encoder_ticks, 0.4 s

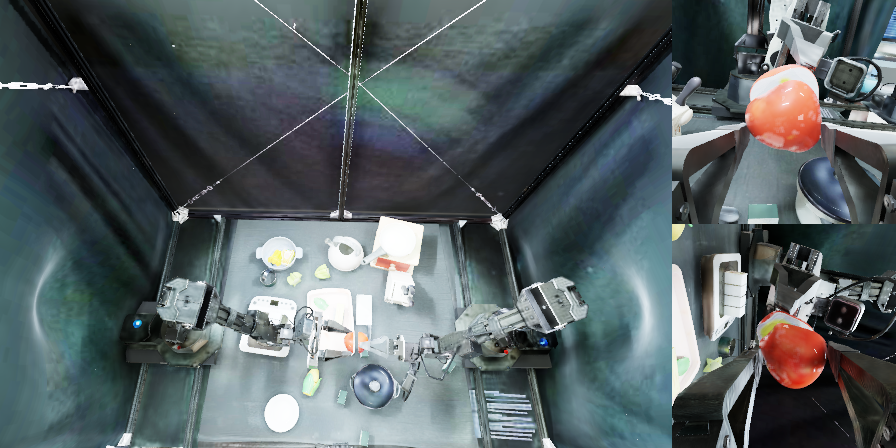R joints 17 -5 60 24 -51 -113, -56 -56 192, 1 99 -13, -17 13 98, 47. L joints -6 14 48 -3 -67 -6, -47 -17 175, -8 -100 5, -99 9 14, 49. Camera -227 52 1259, 45 -3 -89, 1 -100 3
2246,1995,2726,2323,1472,759,47,1975,2209,2593,2018,1288,1976,49

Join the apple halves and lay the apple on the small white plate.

2245,1998,2725,2323,1472,753,40,1973,2208,2586,2015,1291,1970,42
